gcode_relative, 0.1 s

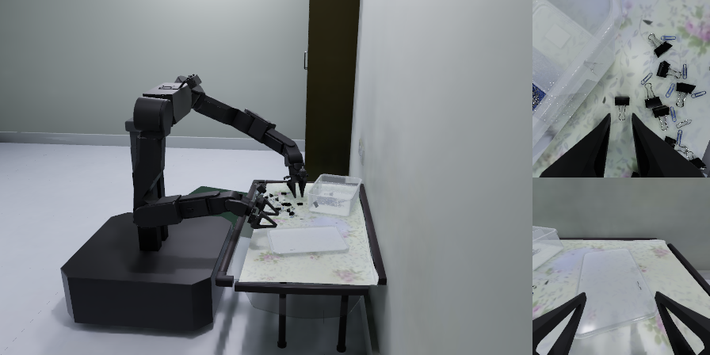R 438 -217 105, 93 1 -37, 2 -100 1, 99. L 502 188 36, 18 -40 -90, -91 -41 0, 30. Camera 598 -1754 828, -12 93 -34, 99 12 0

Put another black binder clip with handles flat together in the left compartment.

T2 G91 G1 X-0.5 Y-0.2 Z-2.9 A0.0 B0.0 C0.0 S31.2
